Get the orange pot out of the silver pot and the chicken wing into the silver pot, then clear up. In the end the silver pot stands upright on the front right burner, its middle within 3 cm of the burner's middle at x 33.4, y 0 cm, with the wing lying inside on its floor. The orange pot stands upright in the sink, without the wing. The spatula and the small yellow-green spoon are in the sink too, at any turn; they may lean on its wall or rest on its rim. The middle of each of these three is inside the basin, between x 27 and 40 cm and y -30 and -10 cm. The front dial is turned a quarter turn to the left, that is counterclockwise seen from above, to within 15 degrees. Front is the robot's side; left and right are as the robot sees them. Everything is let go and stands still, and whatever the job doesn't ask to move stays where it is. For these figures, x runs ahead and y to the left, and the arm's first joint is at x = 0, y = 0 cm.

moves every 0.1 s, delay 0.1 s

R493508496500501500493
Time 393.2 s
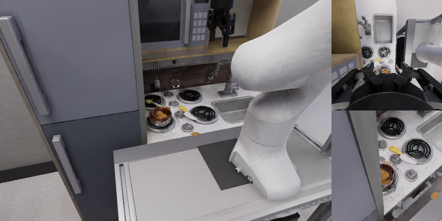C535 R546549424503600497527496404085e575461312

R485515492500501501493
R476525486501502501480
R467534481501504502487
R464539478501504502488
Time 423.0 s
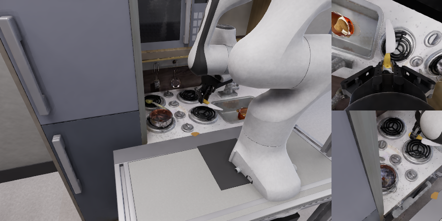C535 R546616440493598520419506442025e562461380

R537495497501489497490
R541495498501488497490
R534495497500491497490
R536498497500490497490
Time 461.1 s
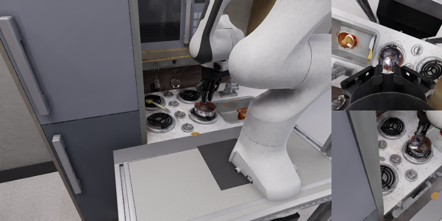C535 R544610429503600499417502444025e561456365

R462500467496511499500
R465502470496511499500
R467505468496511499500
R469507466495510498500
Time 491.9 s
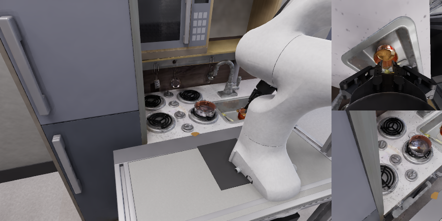C535 R599632442463593507476498403029e608476383

R498518503
R499517504
R499516504
R500515505
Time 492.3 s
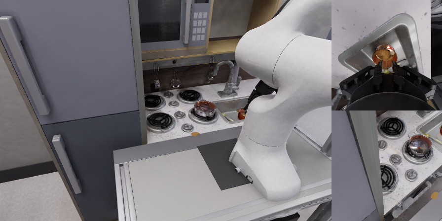C535 R598633442463593506477497403029e608476384

R501513505
R501513505
R501513505
R501512504
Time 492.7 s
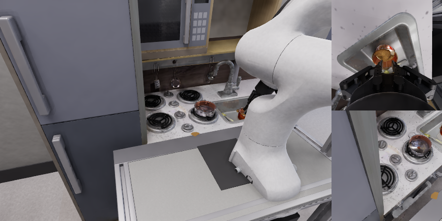C535 R598634442464593507476498403029e609477384

R501509504
R501505505
R502501505
R502499504
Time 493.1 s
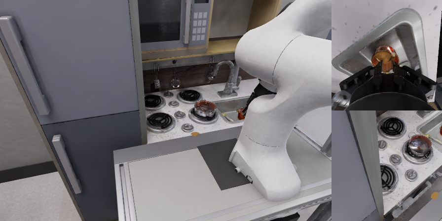C535 R598637443463593507475498403029e611479385

R502498501
R501498499
R500498498
R500498498
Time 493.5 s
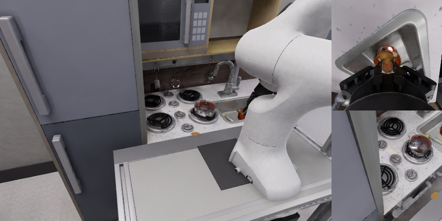C535 R598637444464593508475498403029e611480386

R500498497
R500498497
R500498497
R500498497
R500498497
R500498497
R499501497
R498504497
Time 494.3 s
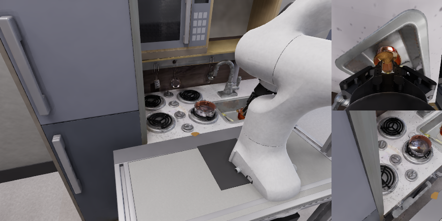C535 R599637444464593508475499403029e611480386

R497506497
R495509498
R496508499
R496508500
R497507501
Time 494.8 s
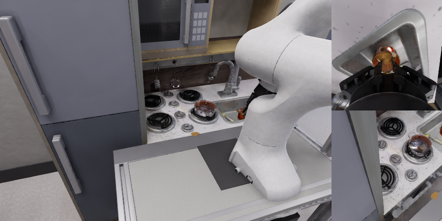C535 R598637443464593507476498403029e611480386

R498507501
R498507501
R498507501
R498506501
R499505502
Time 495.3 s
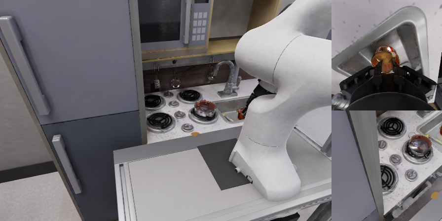C535 R598638443463593507476498403029e611480386

R500503502
R501501502
R501500503
R501500502
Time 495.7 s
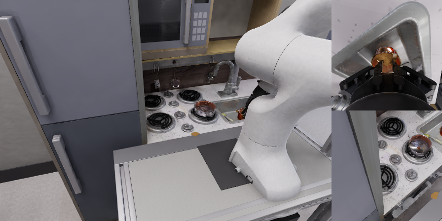C535 R597639443464593507475498403029e612481387

R501500502
R501500502
R501500502
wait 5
R499500500499500500471
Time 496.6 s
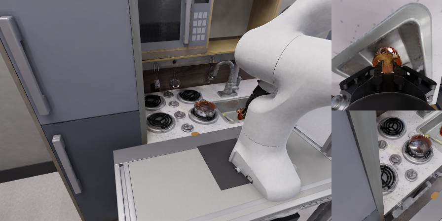C535 R598639443464593508475498403029e612481387

R499500500499500500471
R499500500499500500473
R499499499499500500477
R499499499499500500478
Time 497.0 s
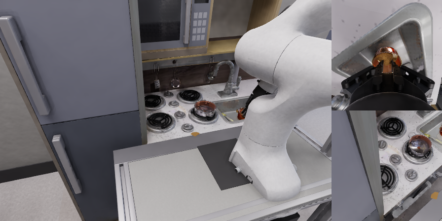C535 R598639443464593508476498403022e612481387

R499499499499500501478
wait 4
R499498497
R499496496
R498492493
R497488490
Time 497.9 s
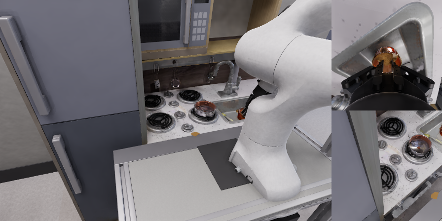C535 R597639443463593507476498403022e612481387

R497479490
R497470490
R498462490
R499456490
R499459489
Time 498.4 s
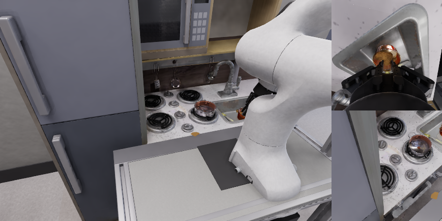C535 R597635444462592507477498403022e611479385

R498464489
R497474488
R496482489
R496487489
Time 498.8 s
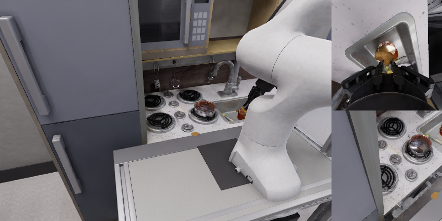C535 R598628443463593506478498402022e606473381

R496489490
R497490491
R497489492
R498490492
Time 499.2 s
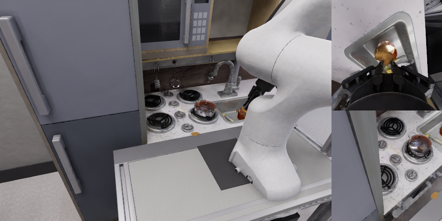C535 R597627443463593506477497403022e606472380

R499492494
R500495496
R500498499
hold
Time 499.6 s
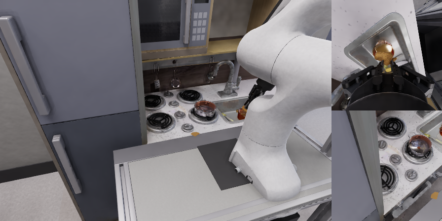C535 R597624441463593507475497403022e603470378

R500502502
R500503502
R500503502
R500503502
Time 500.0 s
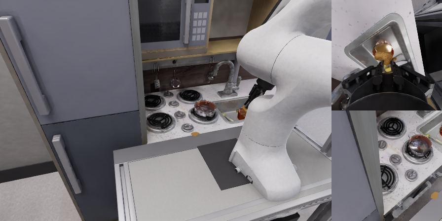C535 R597624440464593507475497403022e603469378

R500503502
R500503502
R500503502
R500503502
R493495501
R486487499
